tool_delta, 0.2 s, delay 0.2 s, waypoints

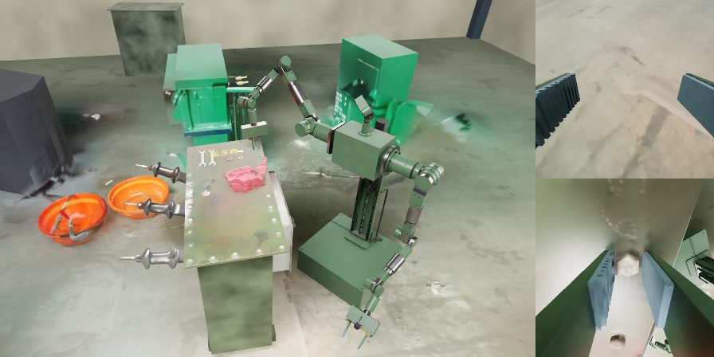R -72 1206 1965, 7 100 1, 96 -7 28, 23. L 419 1768 1037, -51 66 -56, -72 4 70, 86. Base. Head -43 36. Camera 1218, 0 59 81, 100 0 0

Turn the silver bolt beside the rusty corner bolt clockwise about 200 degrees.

R500500498500500500508 L500500500500500499500 B500500501 E500500
